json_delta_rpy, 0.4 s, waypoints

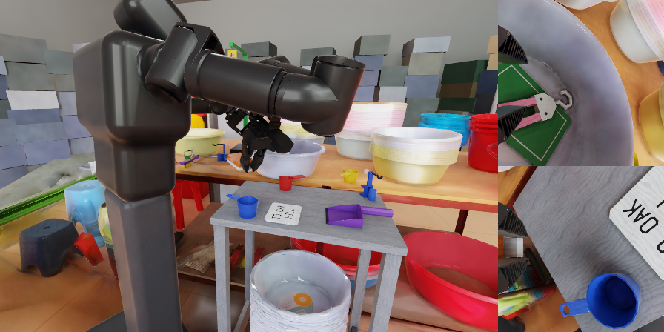R 296 -139 122, 11 42 -90, -98 21 -3, 24. L 638 30 122, 73 -34 -60, -61 -71 -34, 48. Camera -275 -706 360, 68 68 -28, 71 -71 0

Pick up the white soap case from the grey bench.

{"right": {"position": {"x": 16.3, "y": 26.3, "z": -2.3}, "rotation": {"roll": -1.6, "pitch": 0.4, "yaw": 4.2}, "grip": 0.00}, "left": {"position": {"x": -11.8, "y": 7.0, "z": 9.7}, "rotation": {"roll": 0.8, "pitch": -4.8, "yaw": -2.7}, "grip": 0.43}}
